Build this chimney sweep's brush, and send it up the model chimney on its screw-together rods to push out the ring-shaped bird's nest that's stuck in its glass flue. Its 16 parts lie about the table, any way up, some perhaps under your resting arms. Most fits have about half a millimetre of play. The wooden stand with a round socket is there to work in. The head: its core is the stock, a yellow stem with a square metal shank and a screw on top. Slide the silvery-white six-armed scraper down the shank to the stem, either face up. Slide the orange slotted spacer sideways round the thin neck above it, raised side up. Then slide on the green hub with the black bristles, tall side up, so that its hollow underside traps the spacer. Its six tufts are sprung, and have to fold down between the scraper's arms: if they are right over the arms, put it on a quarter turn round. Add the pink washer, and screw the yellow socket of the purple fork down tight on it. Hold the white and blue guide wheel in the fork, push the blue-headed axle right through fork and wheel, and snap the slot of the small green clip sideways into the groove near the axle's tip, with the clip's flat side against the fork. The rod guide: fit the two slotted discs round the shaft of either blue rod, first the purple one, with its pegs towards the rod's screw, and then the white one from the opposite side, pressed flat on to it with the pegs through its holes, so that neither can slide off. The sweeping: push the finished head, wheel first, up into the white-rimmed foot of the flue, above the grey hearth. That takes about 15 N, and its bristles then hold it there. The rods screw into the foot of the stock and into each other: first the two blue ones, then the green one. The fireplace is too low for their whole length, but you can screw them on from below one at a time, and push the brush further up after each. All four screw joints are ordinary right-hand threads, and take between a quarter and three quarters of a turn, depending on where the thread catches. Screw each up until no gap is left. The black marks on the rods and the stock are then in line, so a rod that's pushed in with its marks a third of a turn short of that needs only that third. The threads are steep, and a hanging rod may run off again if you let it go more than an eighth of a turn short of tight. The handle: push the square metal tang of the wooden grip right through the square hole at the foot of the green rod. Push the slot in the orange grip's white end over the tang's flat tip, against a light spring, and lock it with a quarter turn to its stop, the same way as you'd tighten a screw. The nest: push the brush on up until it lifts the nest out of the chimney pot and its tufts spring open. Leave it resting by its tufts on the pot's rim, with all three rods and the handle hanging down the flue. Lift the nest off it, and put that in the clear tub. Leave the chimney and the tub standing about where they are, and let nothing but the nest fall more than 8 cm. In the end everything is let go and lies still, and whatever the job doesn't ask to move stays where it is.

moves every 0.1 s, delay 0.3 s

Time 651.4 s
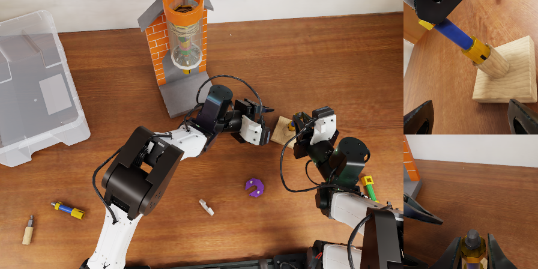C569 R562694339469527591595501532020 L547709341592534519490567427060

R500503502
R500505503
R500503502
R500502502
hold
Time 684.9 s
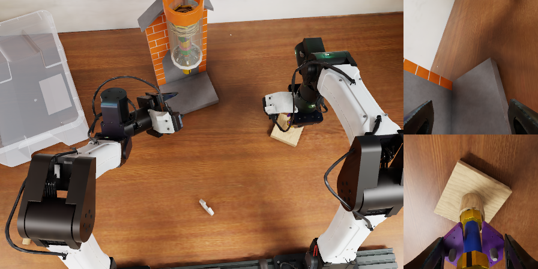C569 R562703340503600501492499600047 L485699349577534555521567429060

R499510496
R499508496
R499505496
R499504497
R499503498
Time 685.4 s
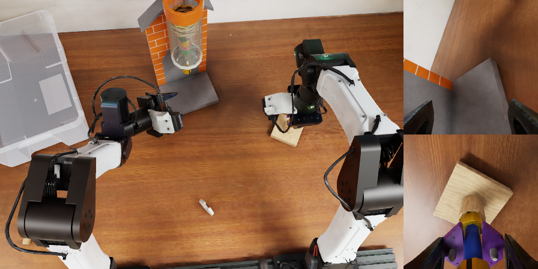C569 R562704340503600501492499600047 L485699349577534555521567429060

R499503498
R499503498
R499503498
R499503498
R500503498
R500503498
R500503498
R500503498
R500503498
R500503498
R500502498
R500502498
R500502499
R500502499
R500502499
R500502499
R500502499
R500502499
R499503499
R498504498
R497505498
R496507498
R496507498
R496507498
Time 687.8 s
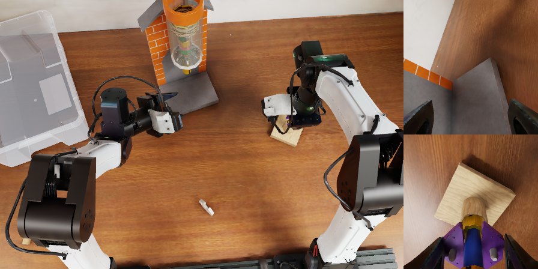C569 R561705340503600501492499600047 L485699349577534555521567429060

R497506498
R498505498
R499505498
R499505498
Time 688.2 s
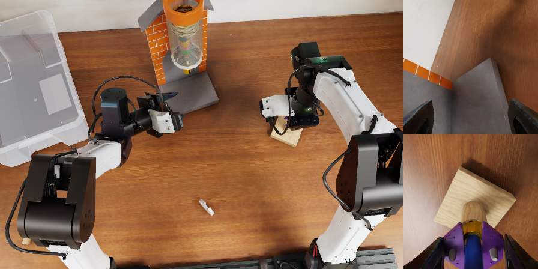C569 R560706339503600501492499600047 L485699349577534555521567429060

R499504498
R499504498
R499504498
R499504498
